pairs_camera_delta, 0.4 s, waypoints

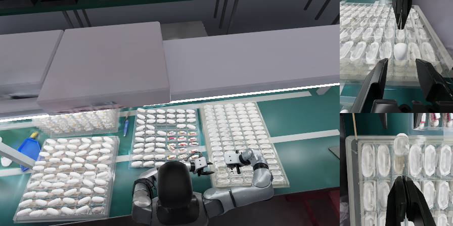R 315 283 948, -40 53 75, -2 -82 57, 0. L 225 299 959, 96 13 24, 4 81 -58, 40. Camera 1079, -3 -57 -82

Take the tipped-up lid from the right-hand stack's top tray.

R: position x=+0 y=+0 z=+0 rotation rx=+0.0 ry=+0.0 rz=-0.1 | L: position x=+31 y=+1 z=+7 rotation rx=+0.3 ry=+0.0 rz=-0.1 grip=-1
